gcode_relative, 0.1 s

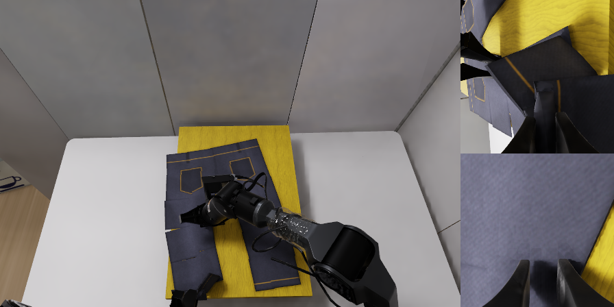R 301 76 105, 15 31 -94, 24 -93 -27, 16. L 100 97 152, 79 -26 -55, -57 2 -82, 11. Camera -12 15 941, 53 -1 -85, -2 -100 0

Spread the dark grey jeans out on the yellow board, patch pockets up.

T1 G91 G1 X0.0 Y0.0 Z0.0 A0.0 B0.0 C0.0 S15.7
T2 G91 G1 X0.0 Y0.0 Z0.0 A0.0 B0.0 C0.0 S0.0
